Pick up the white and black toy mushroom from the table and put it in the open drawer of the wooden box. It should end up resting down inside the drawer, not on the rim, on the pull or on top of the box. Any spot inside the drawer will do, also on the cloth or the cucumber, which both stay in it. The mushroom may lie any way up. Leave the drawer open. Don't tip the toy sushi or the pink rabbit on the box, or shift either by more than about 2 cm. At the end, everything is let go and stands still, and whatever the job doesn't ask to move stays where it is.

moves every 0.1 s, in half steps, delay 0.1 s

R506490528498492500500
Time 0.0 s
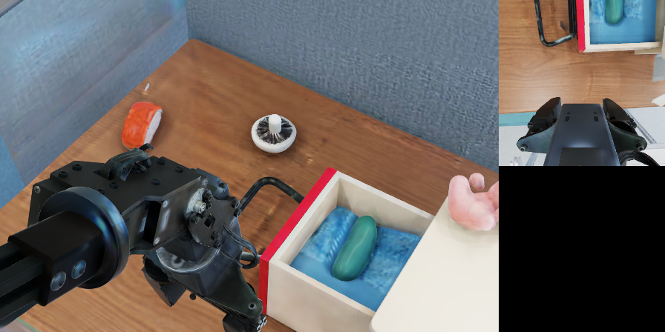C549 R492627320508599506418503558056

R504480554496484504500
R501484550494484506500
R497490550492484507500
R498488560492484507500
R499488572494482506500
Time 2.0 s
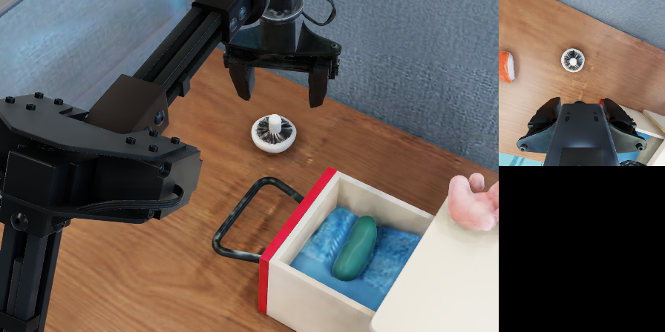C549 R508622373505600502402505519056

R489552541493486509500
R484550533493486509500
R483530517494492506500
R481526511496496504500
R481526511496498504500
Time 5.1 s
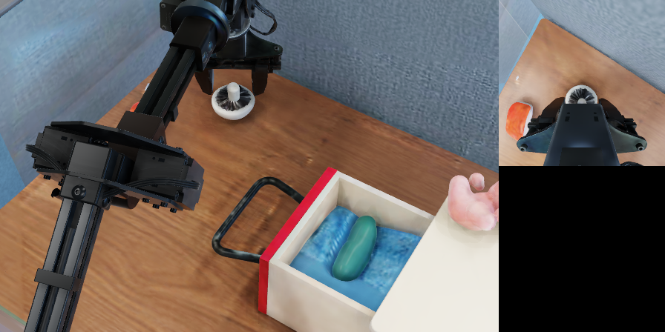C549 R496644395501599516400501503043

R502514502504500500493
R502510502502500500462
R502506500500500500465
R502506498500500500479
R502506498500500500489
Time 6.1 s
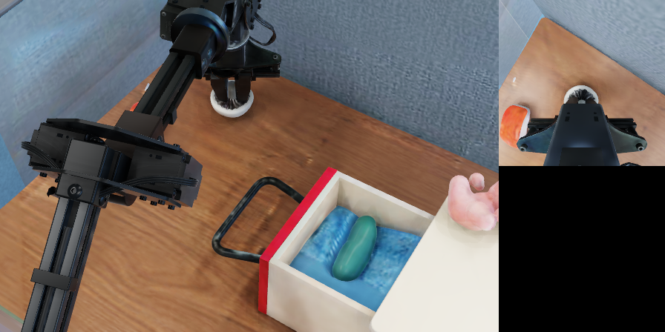C549 R496646396501598519400501502012

R511430485
R517422481
R518428475
R515458481
R515476491
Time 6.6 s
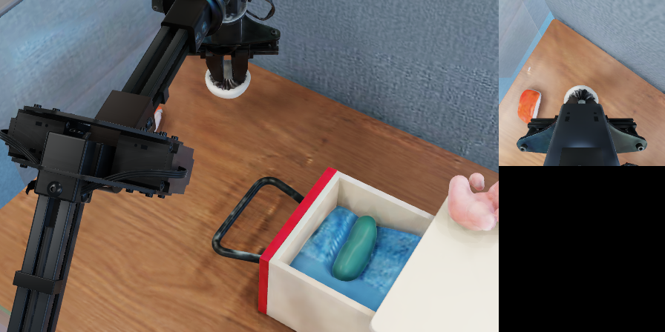C549 R496635392501598519400501499012

R510488495
R506490496
R508490495
R508490495
R508488497
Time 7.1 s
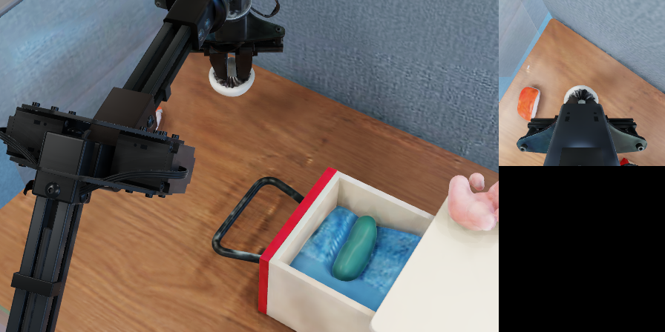C549 R496633392501598519400501500012

R504494498
hold
hold
hold
hold
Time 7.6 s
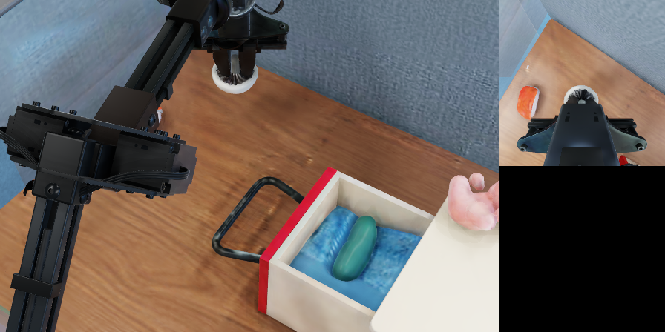C549 R497632391501598519400501500012

hold
R512486477496486498490
R525472452492472495490
R523472460496482496490
R525472458498486498490
R527472448494478496490
R530470446494478496490
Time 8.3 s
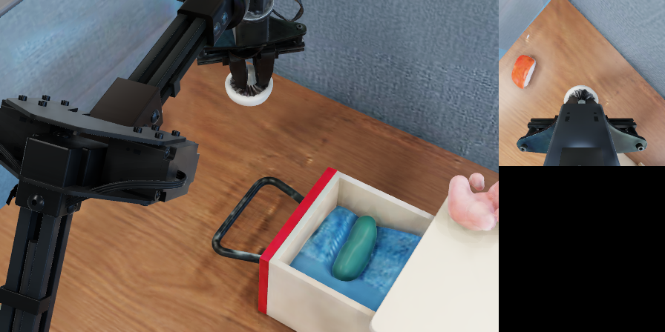C549 R502627382500599513402503480012

R534468442496478496490
R536476437494478496490
R534478438494480496490
R534482438494478496490
R536486433494476494490
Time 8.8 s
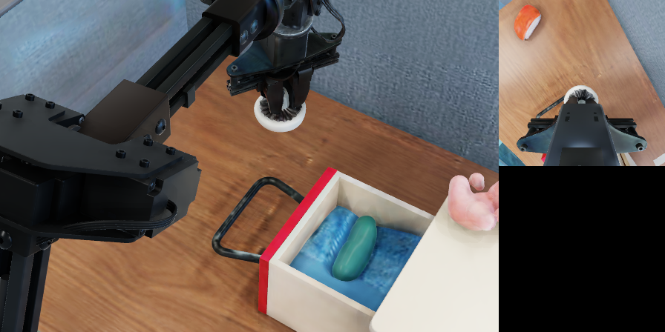C549 R510621367500600508409503459012

R536488435494480494490
R538492435494480494490
R540496433494476494490
R538498435494478494490
R538504437493476492490
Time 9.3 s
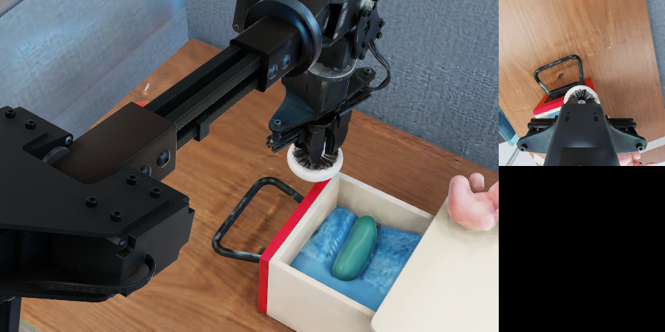C549 R518619352500600502421501439012

R538512435491472493490
R529512452494482494490
R524526466498496496490
R520546473
R515552481
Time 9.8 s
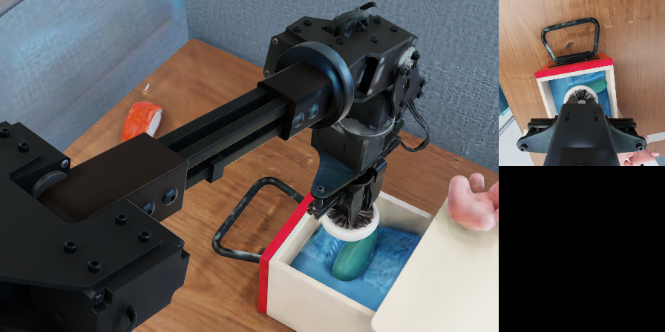C549 R525623340502600499432500427012

R509550489
R506542498
R502540498
R504526498498498498514
R502516498498498498514
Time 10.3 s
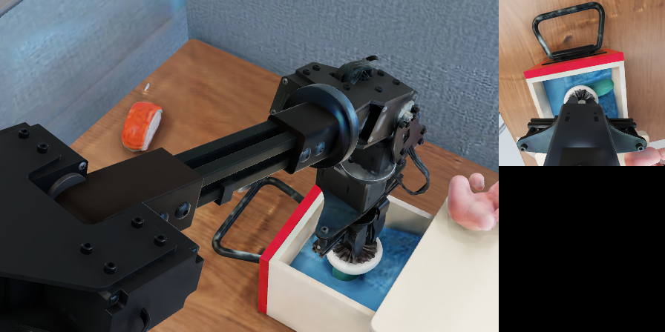C549 R526630338504600500431502428013

R502514498498498498512
R504510500
R504510500
R504510500
R502508500
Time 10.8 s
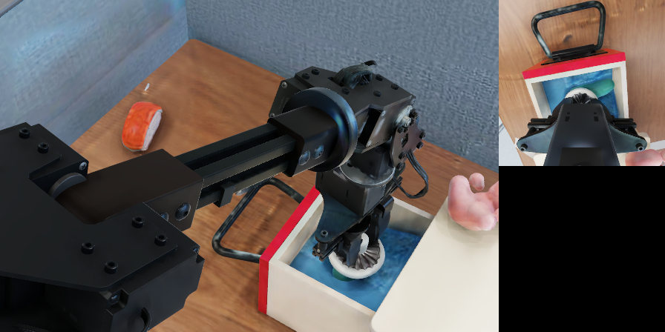C549 R526631338504600500431503427025

R502492500498500500506
R500478500498500500506
R502450500498500500517
R502424502500500500514
R499412508504502498520
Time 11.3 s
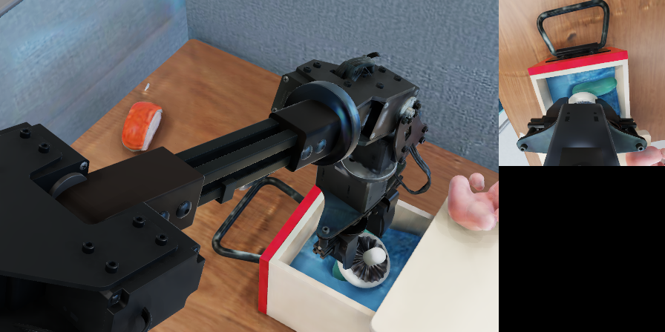C549 R526628337502600496432499427040

R493408511506502496513
R495438508504500496507
R497466508
R496484504
R498486502
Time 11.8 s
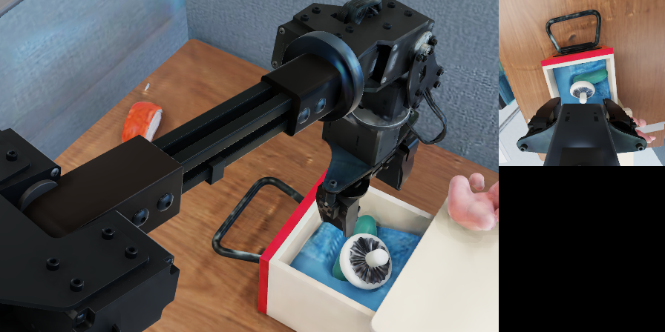C549 R526617338503600497432500427056

R498486504
R498486504
R496488502
R498494502
R498494502
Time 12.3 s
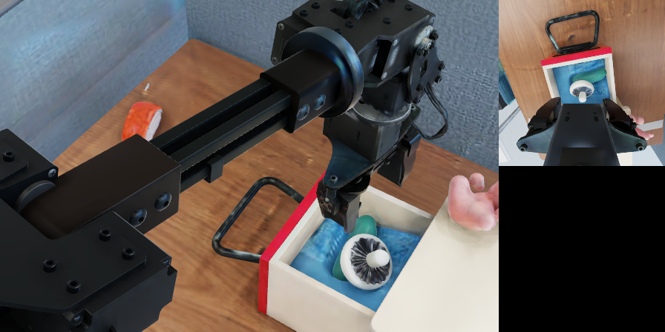C549 R526615338504600498431501427056

hold
hold
hold
hold
hold
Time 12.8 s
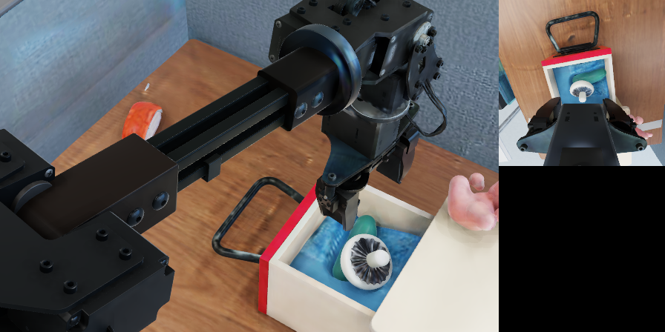C549 R526615338504600498431501427056

hold
hold
hold
hold
hold
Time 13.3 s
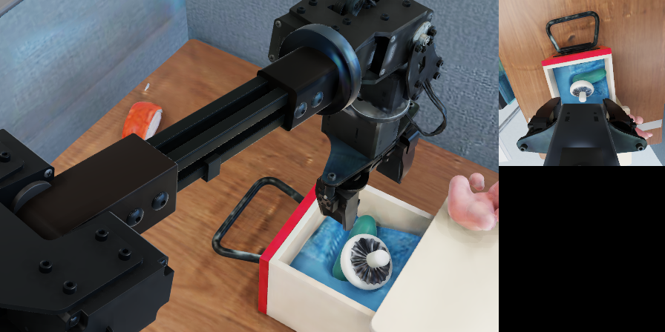C549 R526615338504600498431501427056

hold
hold
hold
hold
hold
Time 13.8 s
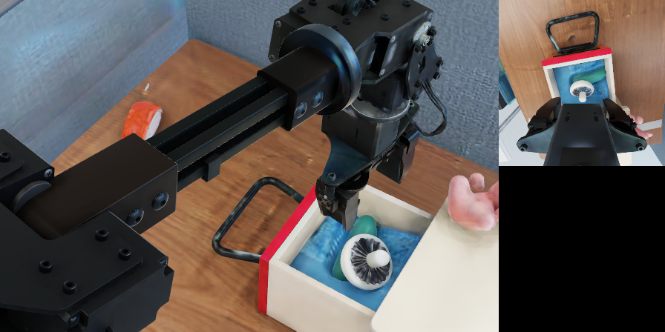C549 R526615338504600498431501427056

done
